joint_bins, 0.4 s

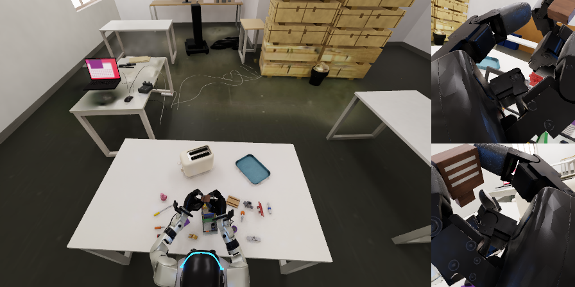R joints -10 -8 22 -11 49 -1 -11, 306 -2 259, 0 73 68, 97 -15 16, 35, tips 4 63 132, 2 107 128, -40 44 61. L joints -22 29 -39 12 -81 -17 -15, 320 42 215, -22 -68 70, -98 15 -16, 41, tips -4 -62 132, -5 -110 135, -41 -42 56. Camera -64 -54 1088, 67 3 -74, 4 -100 0

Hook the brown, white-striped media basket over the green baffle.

128 128 128 128 128 128 128 0 128 128 128 128 128 128 128 128 128 127 129 127 108 130 131 148 101 128 128 128 128 128 128 128 128 128
